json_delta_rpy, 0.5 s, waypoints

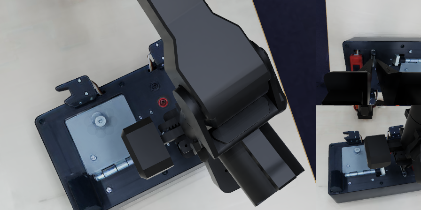R 312 109 111, 0 0 -100, 18 -98 0, 6. Camera 405 27 764, -21 6 -98, 28 96 0

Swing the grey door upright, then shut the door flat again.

{"arm": {"position": {"x": -1.7, "y": -2.1, "z": 9.2}, "rotation": {"roll": 0.0, "pitch": 0.0, "yaw": 0.1}, "grip": 0.32}}
